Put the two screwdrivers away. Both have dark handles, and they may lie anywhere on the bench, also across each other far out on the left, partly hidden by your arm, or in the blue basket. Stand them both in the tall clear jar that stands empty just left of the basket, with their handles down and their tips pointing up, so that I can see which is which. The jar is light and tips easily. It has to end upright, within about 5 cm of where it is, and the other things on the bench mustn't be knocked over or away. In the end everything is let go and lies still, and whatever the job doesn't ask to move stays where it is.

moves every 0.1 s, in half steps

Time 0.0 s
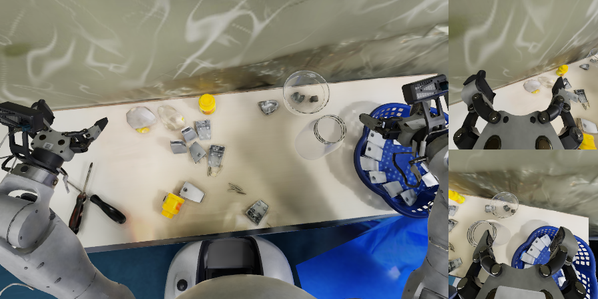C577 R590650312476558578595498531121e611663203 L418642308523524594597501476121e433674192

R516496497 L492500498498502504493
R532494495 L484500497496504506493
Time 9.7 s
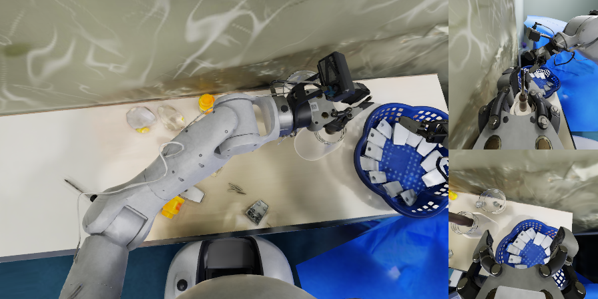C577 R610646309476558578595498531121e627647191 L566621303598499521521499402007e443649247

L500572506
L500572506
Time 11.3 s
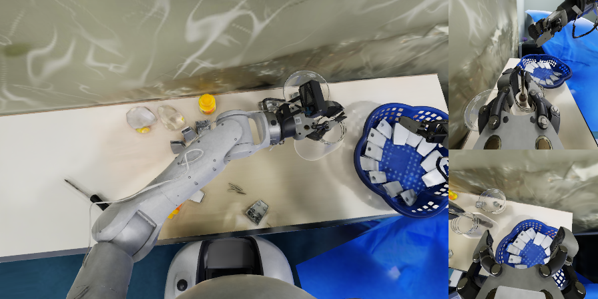C577 R610646309476558578595498531121e627647191 L566649307598499521521499402007e445655241

L500510498
L500506498
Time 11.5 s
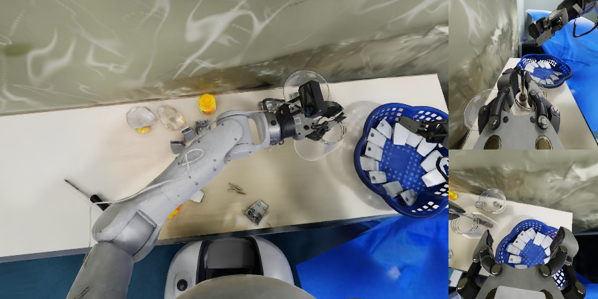C577 R610646309476558578595498531121e627647191 L566650307598500521521499402007e445655241

L500506498
L500506498
L500506498
L500506498
L500504498
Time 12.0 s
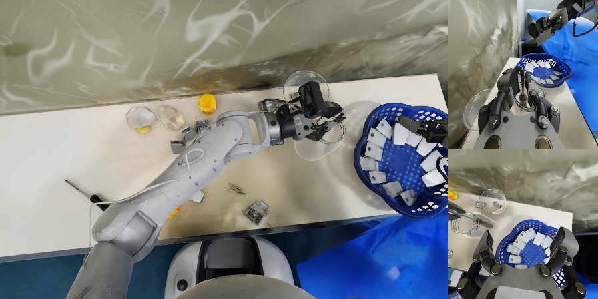C577 R610646309476558578595498531121e627647191 L566650306598500521521499402007e445655241

hold
hold
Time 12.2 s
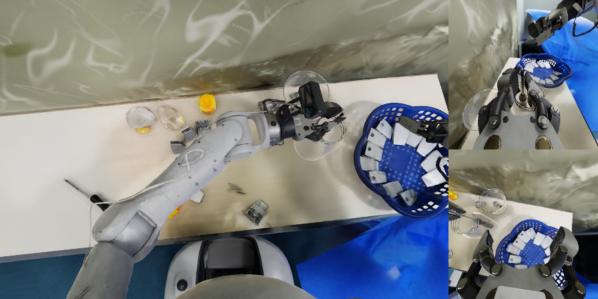C577 R610646309476558578595498531121e627647191 L566650306598500521521499402007e445655241

L500502500500500500514
L500502500500500500514
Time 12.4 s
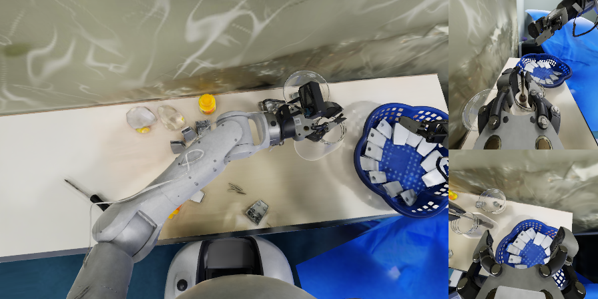C577 R610646309476558578595498531121e627647191 L566650306598500521521499402009e445655241

L500502500500500500510
hold
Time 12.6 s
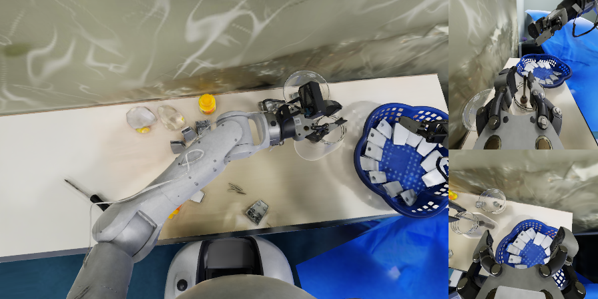C577 R610646309476558578595498531121e627647191 L566650306598499521521499402019e445655241

hold
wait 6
L498488500
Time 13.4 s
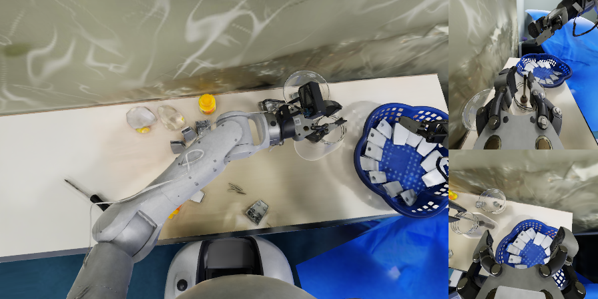C577 R610646309476558578595498531121e627647191 L566650306598500521521499402019e445655241

L496476500
L484458499
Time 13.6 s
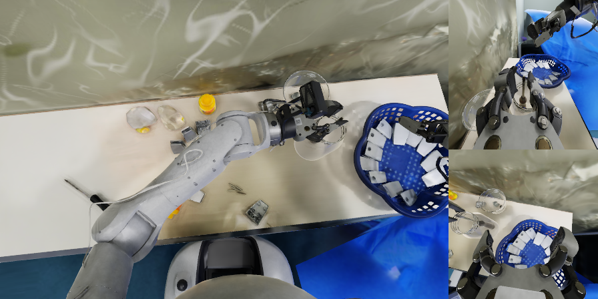C577 R610646309476558578595498531121e627647191 L566648306598500520520498402019e444655241

L472448499
L444444494
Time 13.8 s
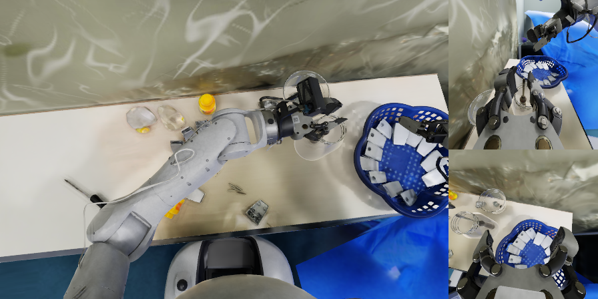C577 R610646309476558578595498531121e627647191 L562643305598500520520498402019e441655241

L423446487
L394484497482490499500
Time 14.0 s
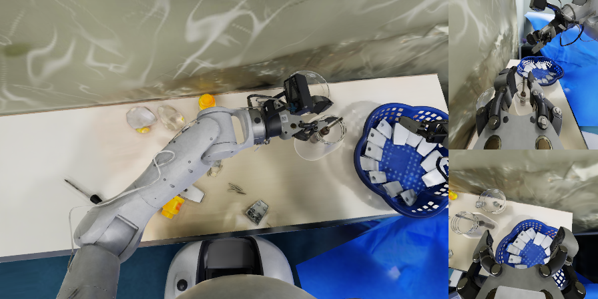C577 R610646309476558578595498531121e627647191 L556639304598500520520498402019e436655240

L378516505462482500500
L370536506458478504500e425528429
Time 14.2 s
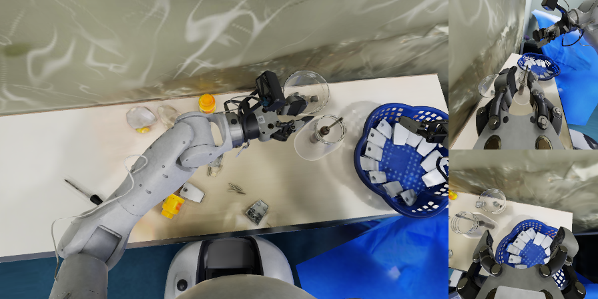C577 R610646309476558578595498531121e627647191 L541642305596505528529481406019e425658233

L370532504462478506500e431520431
L370532502462478506505
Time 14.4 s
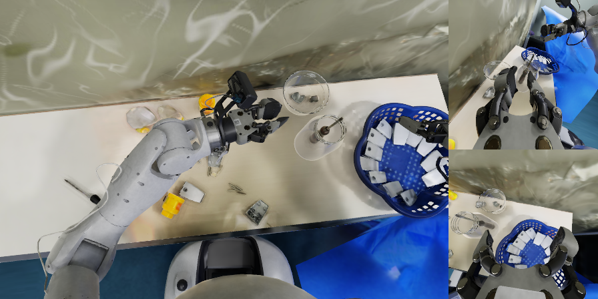C577 R610646309476558578595498531121e627647191 L528646305593512534536468413020e418659226

L370534502464478510505
L372534496463478512505
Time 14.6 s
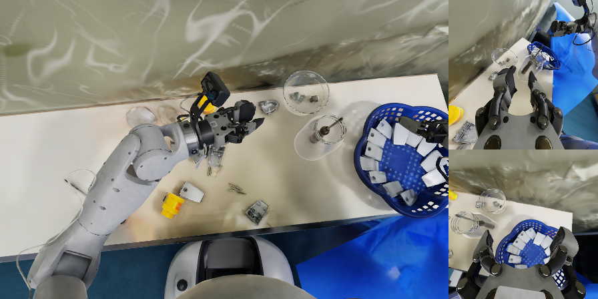C577 R610646309476558578595498531121e627647191 L518649306590519538543460419023e412659222

L372532492461478514500
L370532488461478516500
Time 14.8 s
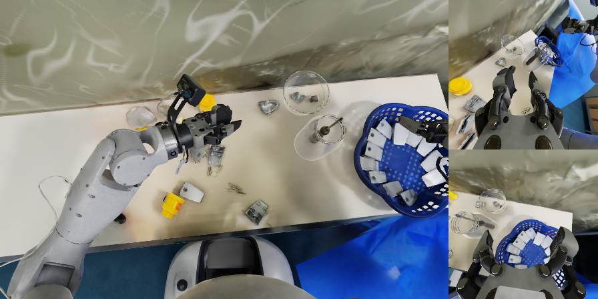C577 R610646309476558578595498531121e627647191 L501654305585532542553449433025e403656215

L370530486463476516500e448476450
L373530482463474518500e454476450
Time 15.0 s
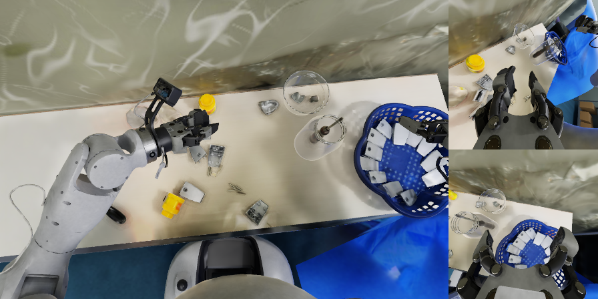C577 R610646309476558578595498531121e627647191 L488658303578544544562444446025e398653210

L375526480461472516500
L375522478463472516505
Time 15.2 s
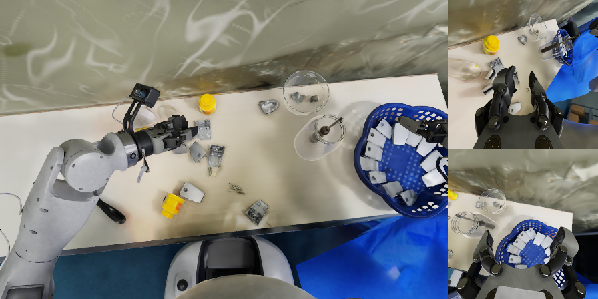C577 R610646309476558578595498531121e627647191 L475661301571555545571440462026e393649206

L375520476463470516505
L377518473463468516505
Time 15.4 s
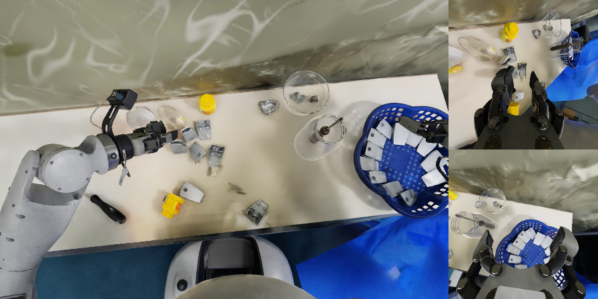C577 R610646309476558578595498531121e627647191 L465663299564563544576440475029e389645203

L379514471465468516500
L383512467465466514500e469456469
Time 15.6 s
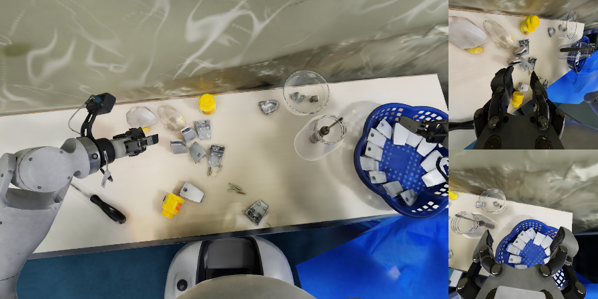C577 R610646309476558578595498531121e627647191 L449666295553574542582443497031e384639199

L385510467465464514500e471454471
L391510465465464512500
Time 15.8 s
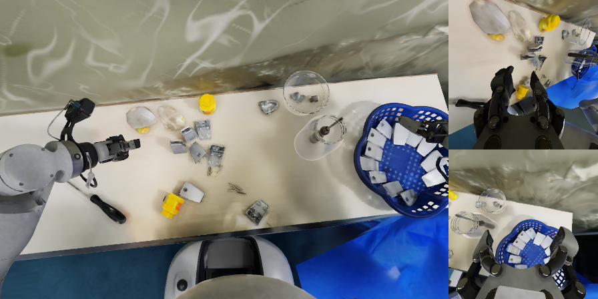C577 R610646309476558578595498531121e627647191 L438667291544582538584448516031e381634196

L391510465465464512500
L394512463467462513500
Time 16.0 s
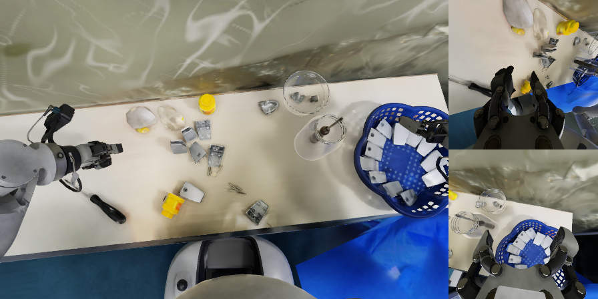C577 R610646309476558578595498531121e627647191 L426669288535588532583455534031e379628194

L398514463468462511500e475426479
L402520460466462508500e479424483
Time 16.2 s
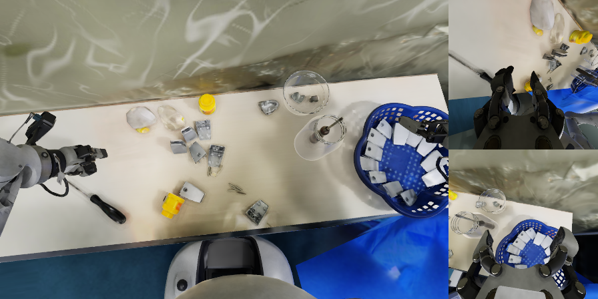C577 R610646309476558578595498531121e627647191 L416670283528592526578462550031e376622192

L400528460466460510500
L408542454466462508500
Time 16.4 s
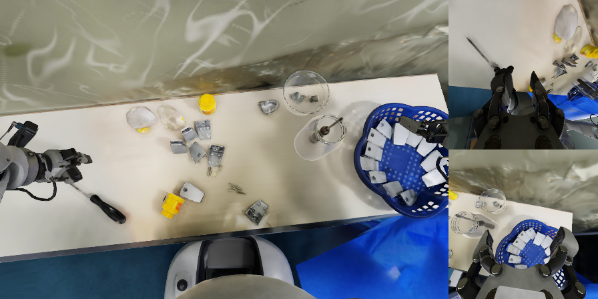C577 R610646309476558578595498531121e627647191 L408673280523595520572469562031e375617191

L412554452464462506500
L428558455470468505500e492412510
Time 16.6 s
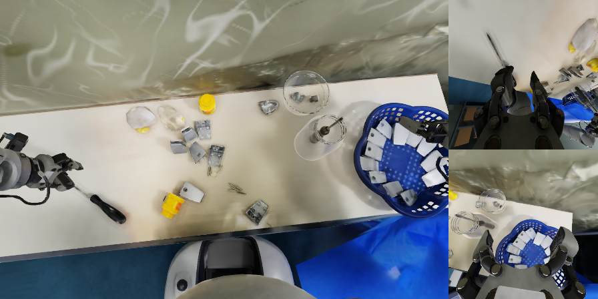C577 R610646309476558578595498531121e627647191 L399679275520598509562480576031e374609191

L432560453472474507500
L460548462480484501500
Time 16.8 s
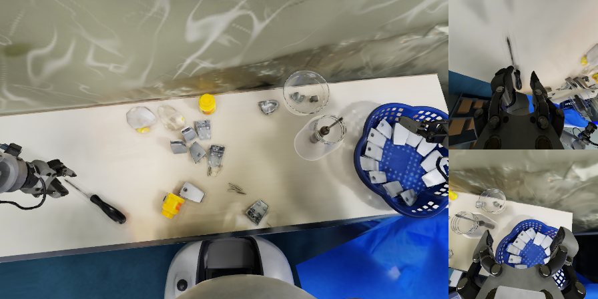C577 R610646309476558578595498531121e627647191 L393685270518598502555488583031e374604192

L475530477488490501500
L490512490496496502500
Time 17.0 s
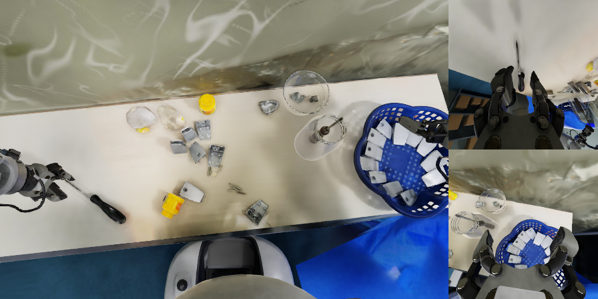C577 R610646309476558578595498531121e627647191 L390688268517598499553491584031e374603193

L496504496
L504498500
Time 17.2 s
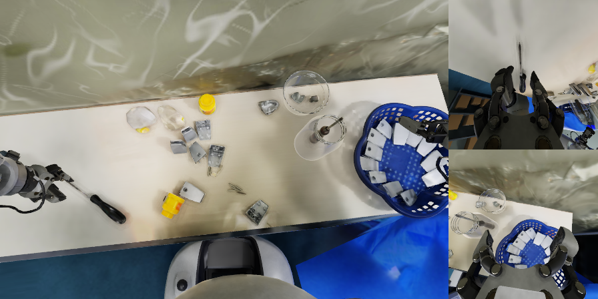C577 R610646309476558578595498531121e627647191 L390688268517599499553492585031e374603192

L504496502
L504498500
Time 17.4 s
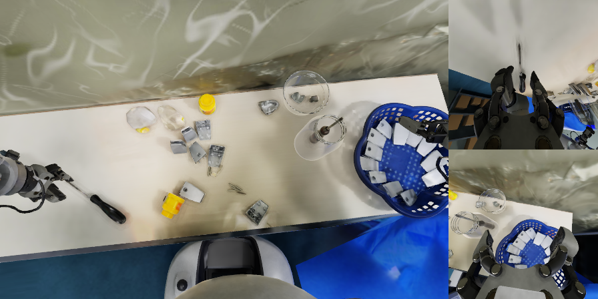C577 R610646309476558578595498531121e627647191 L390688268517599499553492585031e374603192

L504498500
L504498500
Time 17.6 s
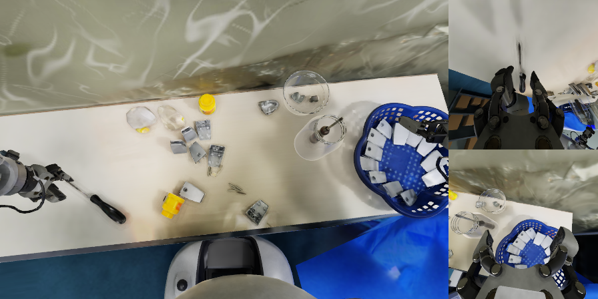C577 R610646309476558578595498531121e627647191 L390688268517599499553492585031e374603192

L504498500
L504498500
L504498500
L504498500
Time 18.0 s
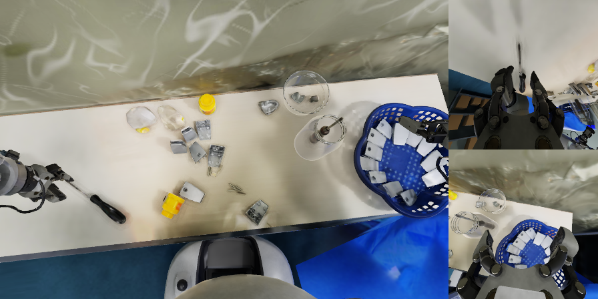C577 R610646309476558578595498531121e627647191 L390688268517599499553491585031e374603192

hold
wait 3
L492526504496500500500
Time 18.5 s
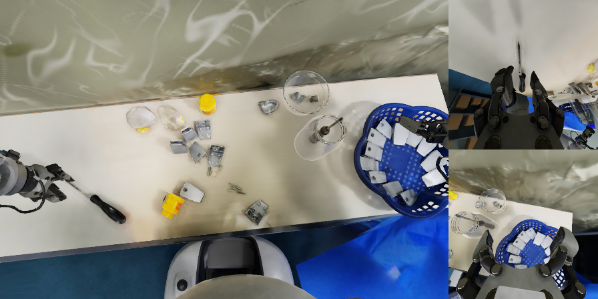C577 R610646309476558578595498531121e627647191 L391688269519598500553490584031e374601194

L486554505490500502500
L464570498486498509490e524430599
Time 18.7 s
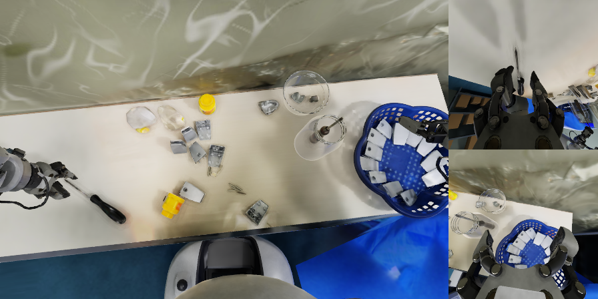C577 R610646309476558578595498531121e627647191 L390692270519598498553491585031e375593200

L474566495486500505490
L480546497490502504494
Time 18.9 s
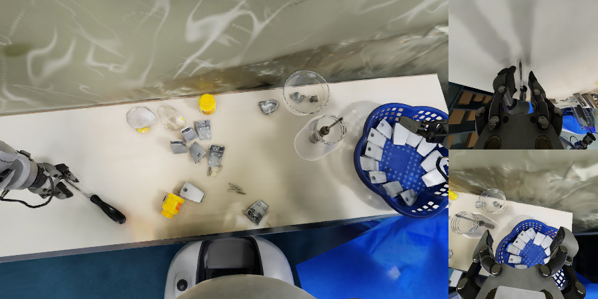C577 R610646309476558578595498531121e627647191 L388700269517598493553497585023e378590210

L488520501496502504477
L492506502500500502478
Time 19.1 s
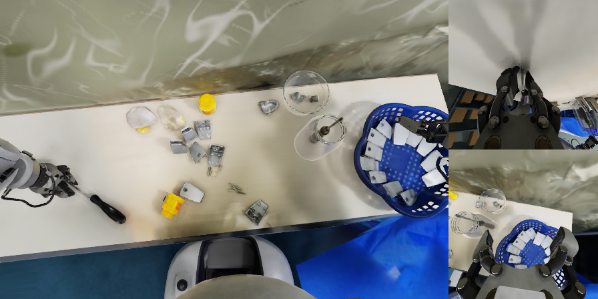C577 R610646309476558578595498531121e627647191 L387701269517598491554498584008e378590212

L496500504502498502489
L496500502
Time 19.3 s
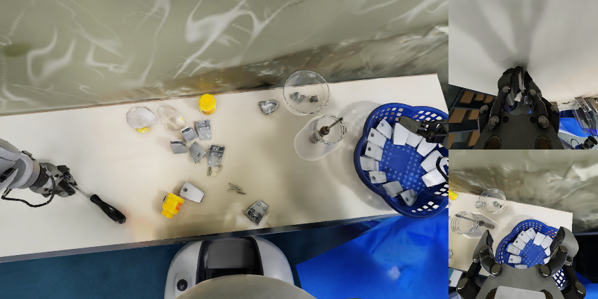C577 R610646309476558578595498531121e627647191 L387702269516598492553498585005e378590212

L496500502
L498498502
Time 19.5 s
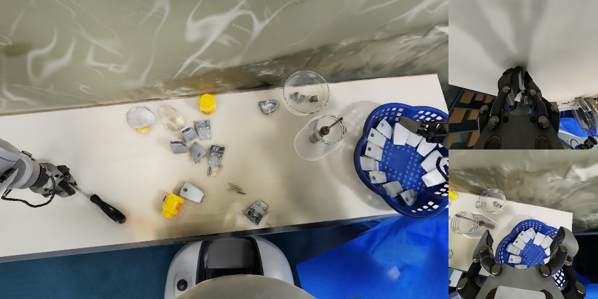C577 R610646309476558578595498531121e627647191 L387701269516598492553498585005e378590211

L498464502
L498430502
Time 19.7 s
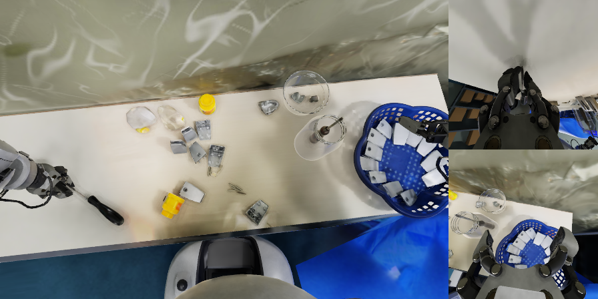C577 R610646309476558578595498531121e627647191 L386697268515598491553500585005e378589209

L501446512
L502480510e504486500
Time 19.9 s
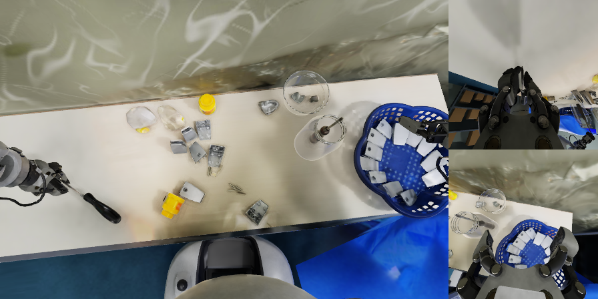C577 R610646309476558578595498531121e627647191 L387693269516598492553498585005e377588207

Le504490506
L496498502
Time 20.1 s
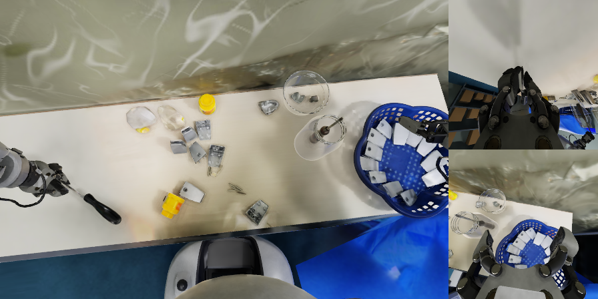C577 R610646309476558578595498531121e627647191 L387693269516598492553498585005e378587207

L498498504
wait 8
L509484512502504498496
